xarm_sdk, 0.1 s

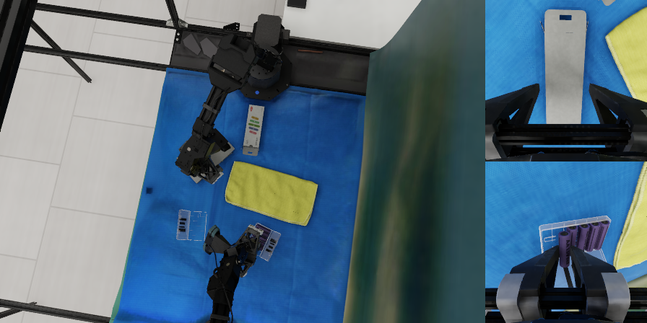R 65 -124 31, 29 26 -92, 21 92 32, 12. L -127 124 42, 18 25 -95, 79 -61 -1, 65. Camera 25 -94 1302, -3 18 -98, 99 16 0
right.set_servo_cartesian([64.7, -123.9, 30.8, 160.6, 12.2, 163.2])
right.set_gripper_position(158)
left.set_servo_cartesian([-127.4, 124.3, 41.9, -179.4, -18.3, 52.2])
left.set_gripper_position(828)

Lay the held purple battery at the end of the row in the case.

right.set_servo_cartesian([61.0, -124.3, 25.6, 161.1, 12.2, 163.2])
right.set_gripper_position(81)
left.set_servo_cartesian([-124.7, 126.8, 26.0, -179.3, -18.9, 51.2])
left.set_gripper_position(849)
